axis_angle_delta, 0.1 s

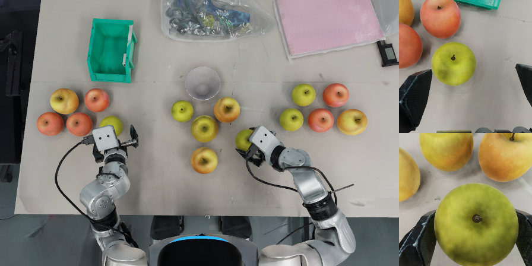R 281 -125 57, 46 62 -64, 79 -61 -3, 64. L 306 228 81, 78 18 -60, 23 -97 2, 82. Camera 150 -3 852, 19 1 -98, -2 -100 -1

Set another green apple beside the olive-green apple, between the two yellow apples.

right position: 0.1 1.4 -0.4; rotation: -0.19 -0.03 0.98 2.4; gripper: 5.0
left position: -0.9 1.6 -1.7; rotation: 0.00 0.40 0.92 10.1; gripper: 8.2
